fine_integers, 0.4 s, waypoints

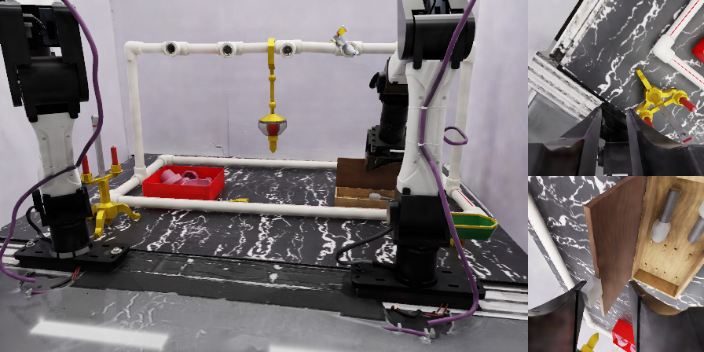R 409 -269 106, 50 -2 -86, -86 3 -50, 45. L 139 426 260, 44 35 -83, 61 -79 -1, 29. Camera -589 -155 383, 94 15 -31, 16 -99 0
40924,-26897,10586,-18906,19644,-5333,4543,13862,42631,25958,-26723,-9127,-8180,2908

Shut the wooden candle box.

37649,-26788,10805,-18712,19471,-5517,4596,13863,42632,25965,-26712,-9102,-8199,2962
